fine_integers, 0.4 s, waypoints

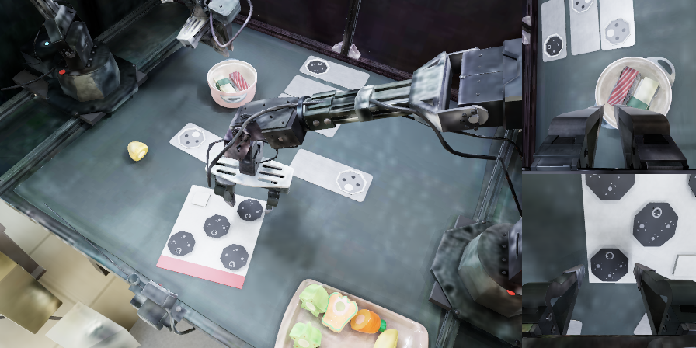R -93 -32 29, 0 0 -100, -28 96 0, 57. L 185 199 112, 26 -39 -88, -95 3 -30, 10. Camera -434 -263 683, 51 31 -81, 52 -86 0
-9255,-3236,2879,-4422,31094,-52,5728,18514,19891,11230,20066,-22016,7406,964

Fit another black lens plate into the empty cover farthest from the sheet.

-9340,-3172,1662,-4284,31156,49,5760,18499,19875,11236,20060,-22035,7391,928
